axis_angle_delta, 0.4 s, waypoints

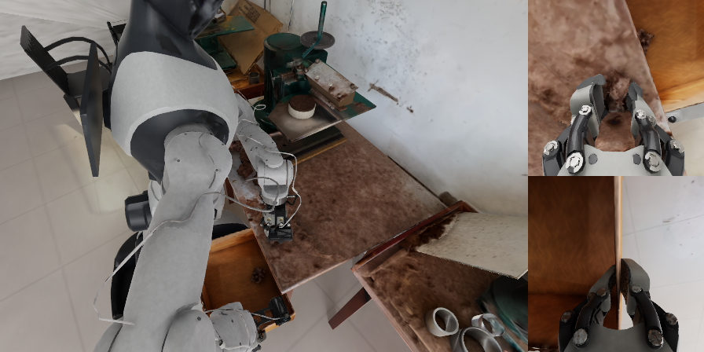R 43 -450 -74, 25 6 -97, 8 -100 -4, 4. L 182 -218 22, -12 -41 -90, -95 32 -2, 26. Camera 22 -578 822, 20 61 -77, 95 -32 0

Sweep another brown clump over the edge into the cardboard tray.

right position: 0.0 0.0 0.0; gripper: 0.0
left position: -4.8 -3.5 -0.1; rotation: -0.14 0.08 -0.99 16.8; gripper: 2.3
